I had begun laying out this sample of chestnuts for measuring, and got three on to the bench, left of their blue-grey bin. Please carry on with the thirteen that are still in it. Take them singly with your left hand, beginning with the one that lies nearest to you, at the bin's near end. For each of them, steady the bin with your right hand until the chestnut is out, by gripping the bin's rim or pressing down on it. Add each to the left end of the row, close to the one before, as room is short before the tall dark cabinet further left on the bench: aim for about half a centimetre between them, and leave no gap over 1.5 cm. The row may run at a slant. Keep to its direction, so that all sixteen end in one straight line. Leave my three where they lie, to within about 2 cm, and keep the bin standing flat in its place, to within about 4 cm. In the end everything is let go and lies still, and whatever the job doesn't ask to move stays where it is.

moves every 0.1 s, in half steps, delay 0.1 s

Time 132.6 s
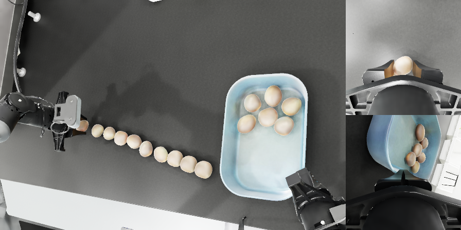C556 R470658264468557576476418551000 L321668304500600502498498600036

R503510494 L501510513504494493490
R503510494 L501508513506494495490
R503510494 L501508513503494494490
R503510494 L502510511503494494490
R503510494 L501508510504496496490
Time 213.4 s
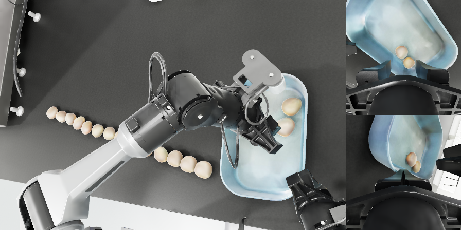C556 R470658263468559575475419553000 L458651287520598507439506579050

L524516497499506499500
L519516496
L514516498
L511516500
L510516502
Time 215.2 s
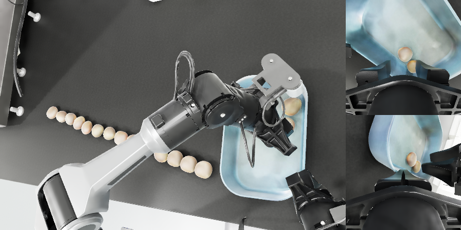C556 R470658263468559575475419553000 L462659287517599504441507581050

L496544498495500510500
L497530500496500507500
L497524500497500506500
L496520498
L496518498497500506500
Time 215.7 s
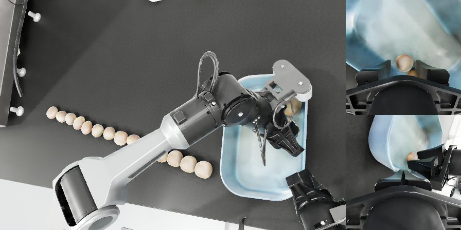C556 R470658263468559575475419553000 L462667287512599501441507580050

L493516498497502506500
L492512497497502506500
L492510497
L492510497
L493508496
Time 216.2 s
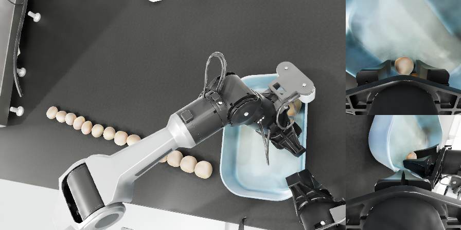C556 R470658263468559575475419553000 L462671287511599500441507581050

L492506497
L492506497498500504468
L490504495497500506468
L490504495497500506482
L490504495497500506483
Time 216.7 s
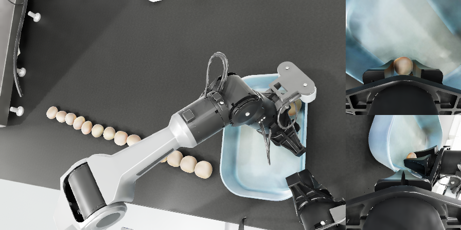C556 R470658263468559575475419553000 L463671287511599500442507581036

L489504494497500506483
L489504494497500506483
L489504494
L493502496
L493502496
L494502497
L496502498
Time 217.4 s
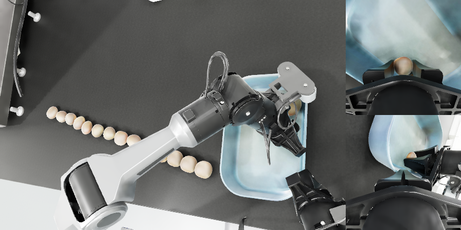C556 R470658263468559575475419553000 L462671287510599499442507581036

L496502498
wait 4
L499482499503498497490
L497460500504498493490
L497418500509494486490
L503378506514490476490
L481382515512478478490
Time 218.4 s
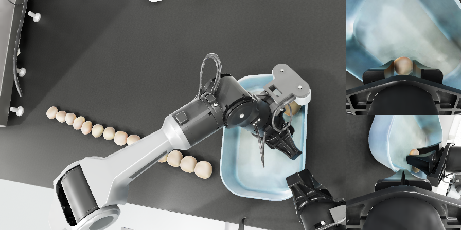C556 R470658263468559575475419553000 L460666285511599499441507580036

L457408521506466483490
L434450526499458493490
L421474533496452498490
L418486533497450500490
L418488533497450500490
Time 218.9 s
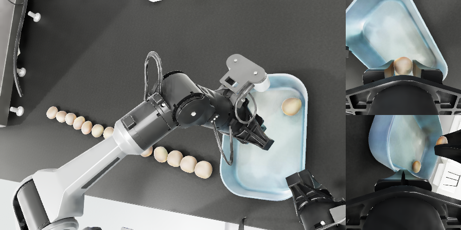C556 R470658263468559575475419553000 L449654287514599503424509565036

L420488534497450500490
L421490535497450500490
L420492534497448500490
L417494531497448500490
L415496532499450501490
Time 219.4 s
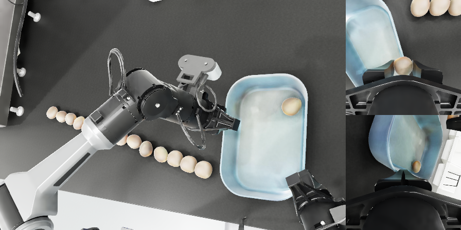C556 R470658263468559575475419553000 L432653291509600502407508535036

L415498532499450501490
L415500532499450501490
L414502531499450501490
L414502531499450501490
L414504531499450501490
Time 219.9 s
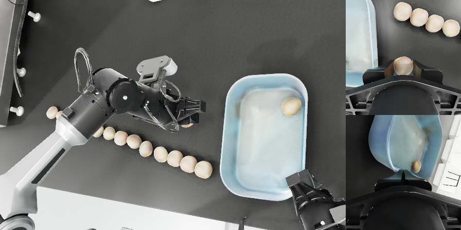C556 R470658263468559575475419553000 L415653295506600501400506502036

L413506530499450501490
L413506530499450501490
L413506530500450503490
L411506531500450503490
L410508529500452503490
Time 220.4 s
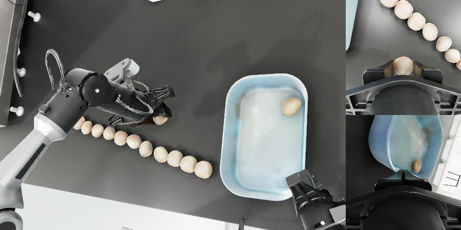C556 R470658263468559575475419553000 L397654299504600500405503468036

L408508528500452503490
L408508528500452503490
L408508528500450503490
L408508528500450503490
L408508528500450503490
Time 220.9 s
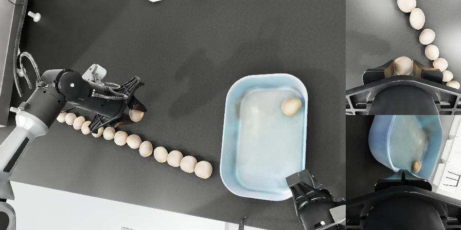C556 R470658263468559575475419553000 L380654303502600499421501439036

L408510528501450501490
L411510531501452501490
L437510526501466501490
L444510525501472501490
L448510524501474501490
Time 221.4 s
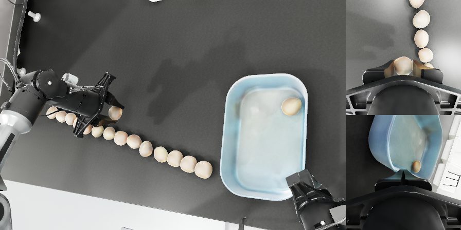C556 R470658263468559575475419553000 L364655306502600500443501418036

L448510524503474503490
L453510522503476503490
L467508520501484501490
L470508520501488501490
L471508519501488501490
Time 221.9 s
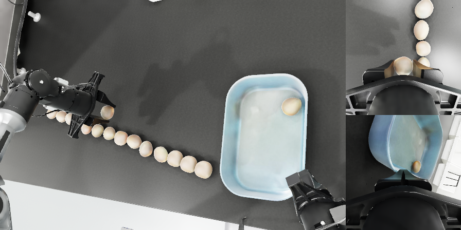C556 R470658263468559575475419553000 L357655308501600500454501411036

L471508519501488501490
L473508517501486501490
L473506517503488503490
L471506516503488503490
L474506516503490503490
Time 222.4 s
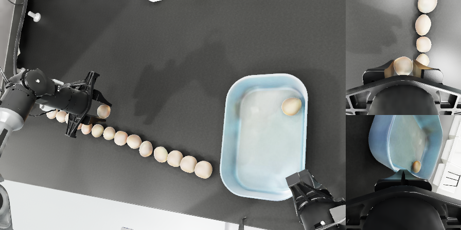C556 R470658263468559575475419553000 L354655309501600500460501408036

L480506516501492501490
L484508515
L487506515
L488506514
L490506512
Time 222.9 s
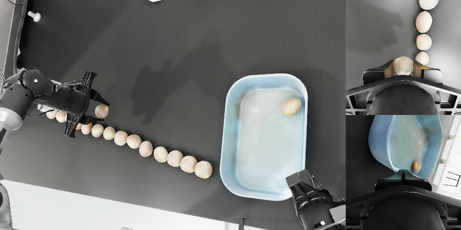C556 R470658263468559575475419553000 L352656309501600500463501407036

L491506508
L494504505
L496500504
L498500504
hold
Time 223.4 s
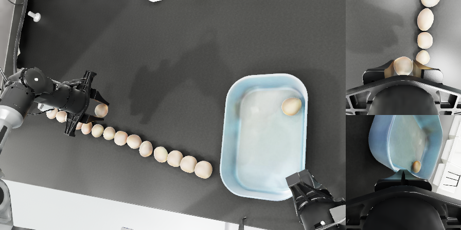C556 R470658263468559575475419553000 L351656310501600500464500407036

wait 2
L480500505
L459500508501500501490
L436500513503502503490
L422498516
L419498516503504503490
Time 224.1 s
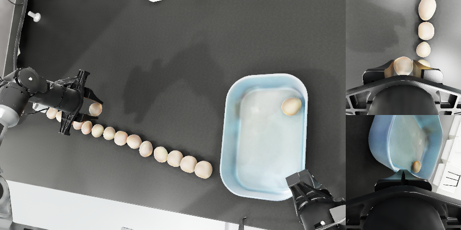C556 R470658263468559575475419553000 L344657312500600501466501406036

L416498515504504504490
L417498514504504504490
L417498514506504503490
L417496514504504504490
L416494515505504506490
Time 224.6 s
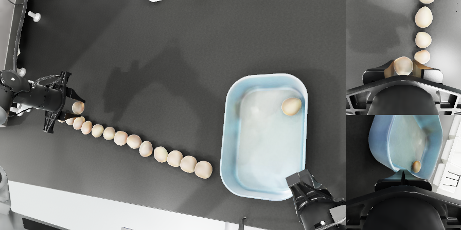C556 R470658263468559575475419553000 L326658316498600504466503406036

L419494516505504506490
L419492516505504506490
L419490516507504507490
L419488516507504507490
L417486514508504509490
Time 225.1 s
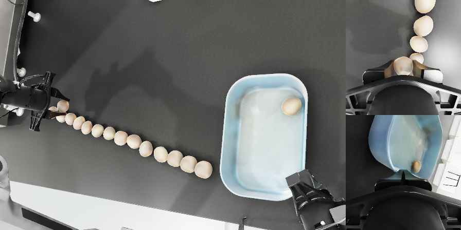C556 R470658263468559575475419553000 L308659320494599509466506406036

L416484515510504510490
L417482517510504510490
L416480518511504512490
L414478520512504513490
L416476518512504513490
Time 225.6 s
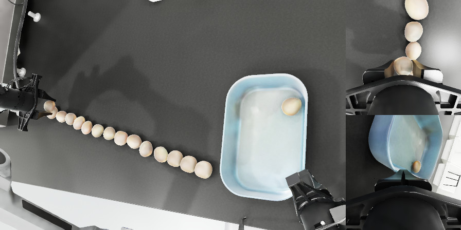C556 R470658263468559575475419553000 L291661324490599513465509407036

L419480518511504515490
L429484517509504513490
L447482514510504510490
L464488511507504507490
L474490510505504506490
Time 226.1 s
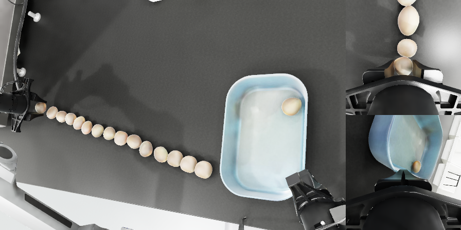C556 R470658263468559575475419553000 L276666326485598516465510407036

L480490511504502504490
L484488509504502504490
L487480509504502504490
L491476508505502506490
L493474507505504506490
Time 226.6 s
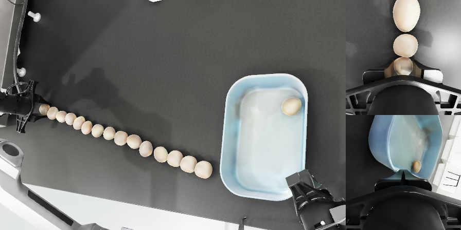C556 R470658263468559575475419553000 L274672326486598514465509407036

L494474505504504504490
L494478505504504504490
L494480505504502504490
L496480504504502504490
L496480504504502504490
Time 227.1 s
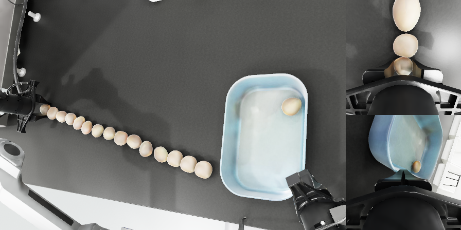C556 R470658263468559575475419553000 L274672327486598514465509407036

L496480504504502504490
L496480504504502504490
L496480504504502504490
L496480504
L496482504
L496482504
L496484504
L497484503
L497486503
L500490503
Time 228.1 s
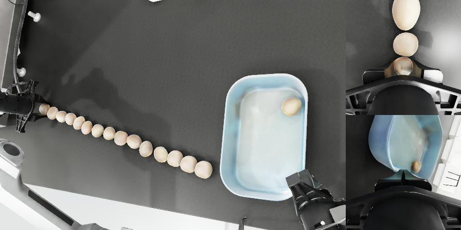C556 R470658263468559575475419553000 L273671327486598515464509407036

L499494501
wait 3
L500502500
hold
L500504500
L500508500
L500506500500500500514
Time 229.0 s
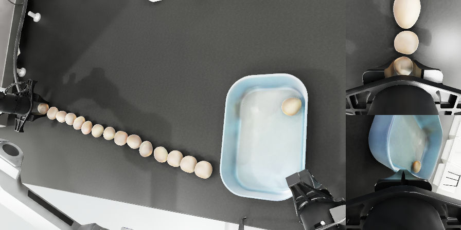C556 R470658263468559575475419553000 L273671327485598516464509407036

L500506500500500500511
L501504499499500499507
L501504499
L501504499
L501504499
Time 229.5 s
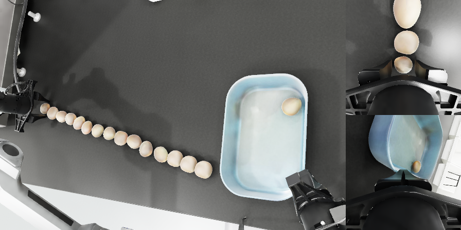C556 R470658263468559575475419553000 L273671327485598516464509407046

L504484499501502501500
L506464497504502502500
L523446495504510504500
L541436494503516503500
L567452492499526501500
L585470497496532498500
L595490499493536496500
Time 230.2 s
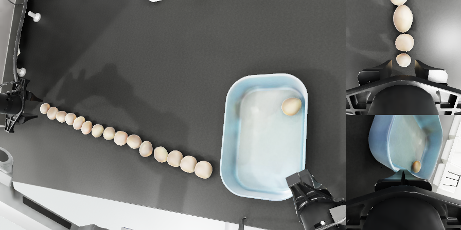C556 R470658263468559575475419553000 L278660324484597518455509411046

L598500499493536496500
L598504499493536496500
L598506499495536494500
L600506499495536494500
L602508498495536494500
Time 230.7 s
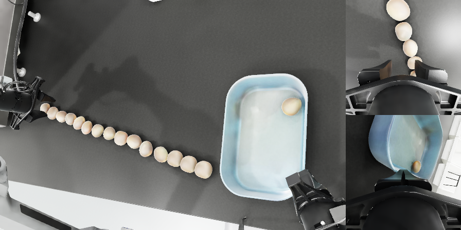C556 R470658263468559575475419553000 L296658322490598515435505424046

L601510496495534494500
L601512496495534494500
L601514494496536493500
L599514495496536493500
L601514494496534493500
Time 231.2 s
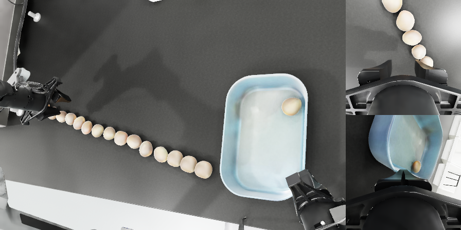C556 R470658263468559575475419553000 L314656319495599514418504442046

L602516492495534494500
L601518491495534494500
L602518489496534493500
L602518489496534493500
L602518489496534493500
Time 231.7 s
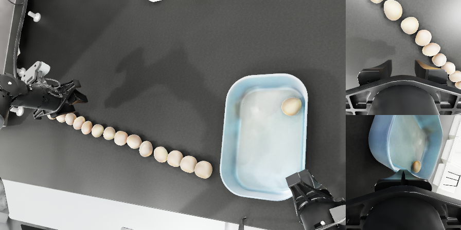C556 R470658263468559575475419553000 L332655317499599514407504463046

L602520489497534494500
L602520487497534494500
L602522487496534493500
L602522487496534493500
L602522487496534493500
